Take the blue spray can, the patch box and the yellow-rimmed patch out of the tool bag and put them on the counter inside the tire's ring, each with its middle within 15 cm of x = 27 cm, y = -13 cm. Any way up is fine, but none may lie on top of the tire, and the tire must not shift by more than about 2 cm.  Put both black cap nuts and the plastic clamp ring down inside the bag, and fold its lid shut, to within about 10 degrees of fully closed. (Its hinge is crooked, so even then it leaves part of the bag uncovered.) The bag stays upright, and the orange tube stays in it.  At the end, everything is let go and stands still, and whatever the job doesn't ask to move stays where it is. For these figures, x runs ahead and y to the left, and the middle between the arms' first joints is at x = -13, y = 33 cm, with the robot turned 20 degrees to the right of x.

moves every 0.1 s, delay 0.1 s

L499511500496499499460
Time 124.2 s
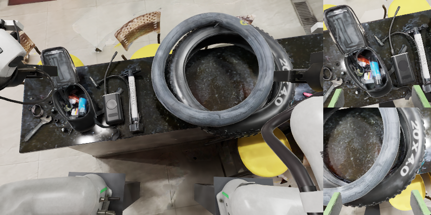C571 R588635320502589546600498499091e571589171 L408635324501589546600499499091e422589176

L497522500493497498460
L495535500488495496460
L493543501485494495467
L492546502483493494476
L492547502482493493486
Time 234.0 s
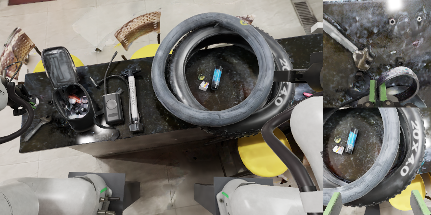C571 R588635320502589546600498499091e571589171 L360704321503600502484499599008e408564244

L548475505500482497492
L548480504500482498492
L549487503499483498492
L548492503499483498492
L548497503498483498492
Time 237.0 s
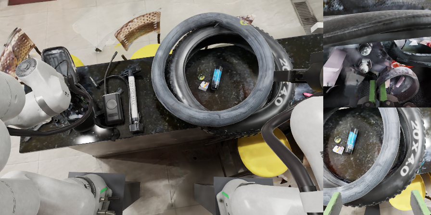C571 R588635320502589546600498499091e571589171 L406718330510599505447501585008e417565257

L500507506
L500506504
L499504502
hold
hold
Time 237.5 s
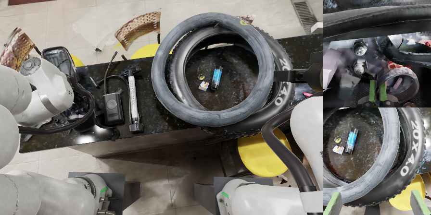C571 R588635320502589546600498499091e571589171 L406721332508600505447501585008e419566260

L500498499
L501498499
L501498499
L501498499
L501498499
L501498499
L501498499
L501498499
L501498499
L500498499
L500498499
L500499498
L500500497
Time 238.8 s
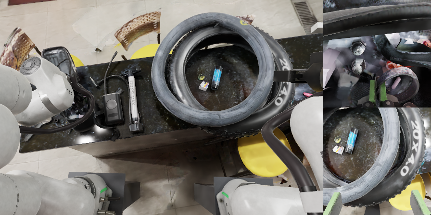C571 R588635320502589546600498499091e571589171 L406720333508600505447500585008e419566260

L500500497
L500500498
hold
hold
hold
L499500500500500500514
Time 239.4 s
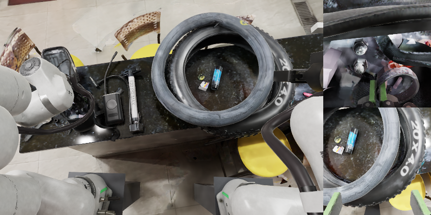C571 R588635320502589546600498499091e571589171 L407720332509600505447500585008e419566259

L499500500500501500510
L499500500500501500510
hold
hold
hold
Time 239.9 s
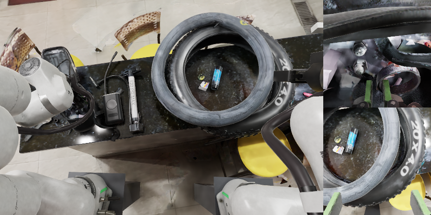C571 R588635320502589546600498499091e571589171 L406720332509600505448500585018e418566259

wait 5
L499489499
L499478499
L497465498
L497456495
L497451493499496496500
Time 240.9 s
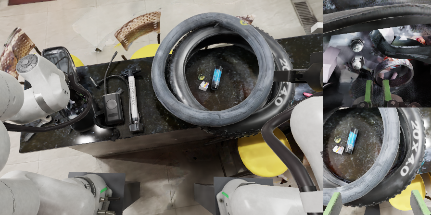C571 R588635320502589546600498499091e571589171 L405714333508600505449499586018e416565252

L497450492498493494500
L491455494496490489500
L484460497494487485500
L474469504492485482500
L467476510492485481500
